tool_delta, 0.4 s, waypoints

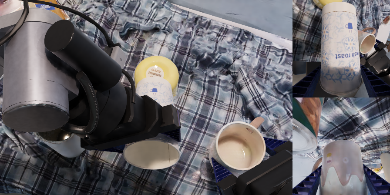R 161 787 187, -35 72 60, -87 -1 -49, 83. L 9 678 175, 45 89 -2, 89 -44 11, 85. Camera 871, 0 94 35, 100 0 0

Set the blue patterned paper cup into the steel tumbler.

R508517507500499499478 L505496456489488484496
